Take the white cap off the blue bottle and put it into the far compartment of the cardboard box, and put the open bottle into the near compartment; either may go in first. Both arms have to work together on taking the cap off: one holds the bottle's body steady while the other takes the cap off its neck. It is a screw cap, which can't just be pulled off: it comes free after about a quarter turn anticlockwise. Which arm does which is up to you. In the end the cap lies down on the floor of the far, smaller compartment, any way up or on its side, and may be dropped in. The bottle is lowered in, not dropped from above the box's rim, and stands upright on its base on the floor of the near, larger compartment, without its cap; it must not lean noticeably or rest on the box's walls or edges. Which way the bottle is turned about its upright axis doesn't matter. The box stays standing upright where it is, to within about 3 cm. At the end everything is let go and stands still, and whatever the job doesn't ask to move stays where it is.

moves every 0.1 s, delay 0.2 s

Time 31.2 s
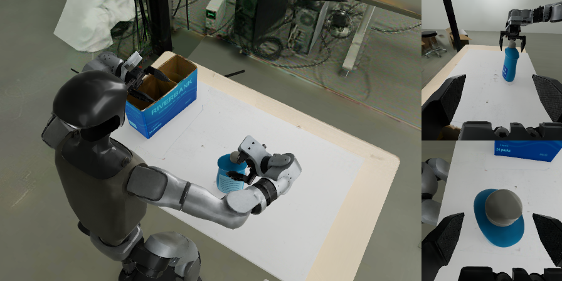C556 R516733390433560545554498584083e514698339 L466709435589516457457499410082e396718422

R494507503500495500500
R495507502499496500500
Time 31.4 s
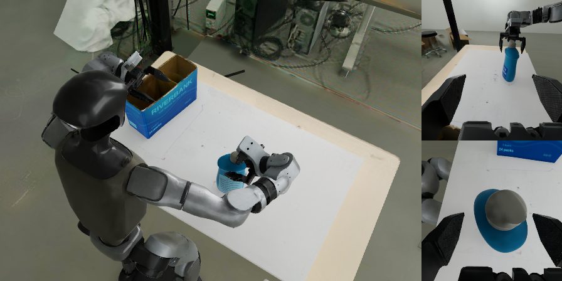C556 R514735390432559544553498585083e514699340 L466709435589516457457499410082e396718422

R497505501499497500460
R498503500499498500460
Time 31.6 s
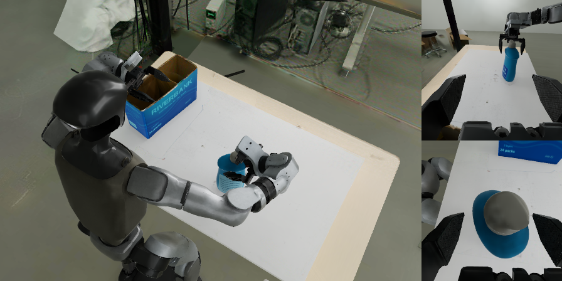C556 R514736391431559542551498586083e514700341 L466709435589516457457499410082e396718422

R498501500499498500460
R498501500499499500460
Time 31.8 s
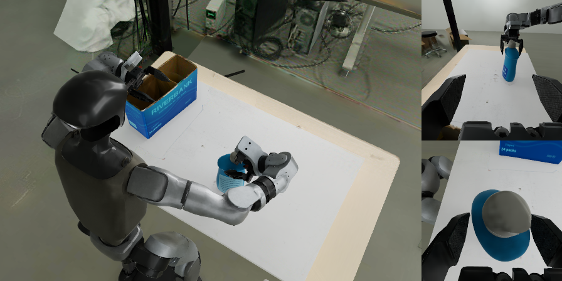C556 R514736391431559542550498586060e514700341 L466709435589516457457499410082e396718422

R498501500500499500460
R499501500500499500460
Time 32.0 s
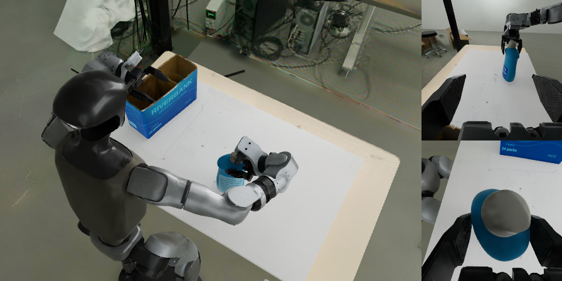C556 R514736391431559541550498586059e514700341 L466709435589516457457499410082e396718422

hold
hold
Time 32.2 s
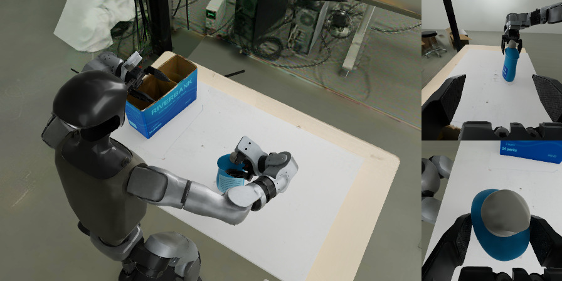C556 R514736391431559541550498587059e514699341 L466709435589516457457499410082e396718422

hold
hold
